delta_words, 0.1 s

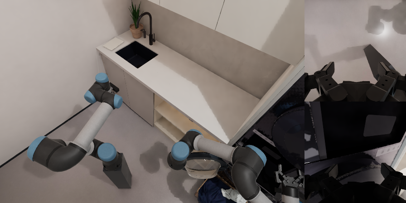R 802 1030 280, 18 -33 93, -96 14 24, 85. L -318 1046 735, -2 100 -2, 76 0 -65, 85. Camera 2114, 0 81 59, 100 0 0

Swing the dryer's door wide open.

R left 14 up 3 near 14 ccw 2 L right 0
